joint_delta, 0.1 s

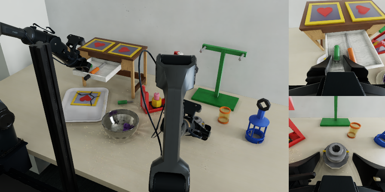R joints 23 115 -31 29 -49 -4, 395 -249 24, 83 -10 -55, -12 -99 0, 98. L joints -7 86 -50 2 17 -3, 391 247 164, 66 -7 -75, -11 -99 -1, 33. Camera -442 -448 706, 75 37 -54, 44 -90 0

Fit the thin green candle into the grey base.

R487515484477497504501 L501506496494494506501
